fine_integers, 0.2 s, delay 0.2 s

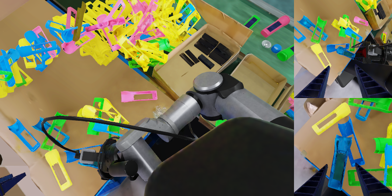R 272 157 125, 28 52 -81, 82 -57 -7, 67. L 327 335 319, 22 -60 -77, -40 -78 48, 58. Camera 153 28 878, 29 -18 -94, -53 -85 0
27171,15689,12480,-23994,-12257,-7288,6650,32685,33454,31919,24711,-4369,4563,5789

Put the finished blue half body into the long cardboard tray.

28022,17442,9431,-24028,-12253,-7259,6804,32708,33452,31935,24719,-4356,4571,5846
